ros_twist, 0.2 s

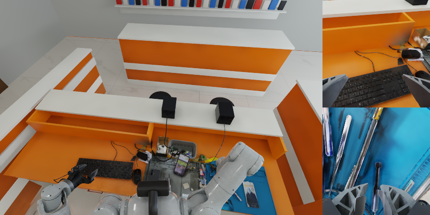R 214 -421 34, -9 -4 -99, -43 90 0, 21. L 255 408 252, 75 -31 -58, -38 -93 1, 79. Camera -102 -41 1229, 65 0 -76, -2 -100 -2

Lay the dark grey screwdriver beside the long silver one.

right_twist: {linear: {x: 0.015, y: 0.011, z: 0.000}, angular: {x: -0.01, y: 0.00, z: -0.08}}
right_gripper: {position: 0.020}
left_twist: {linear: {x: 0.000, y: 0.000, z: 0.000}, angular: {x: 0.00, y: 0.00, z: 0.00}}
left_gripper: {position: 0.079}
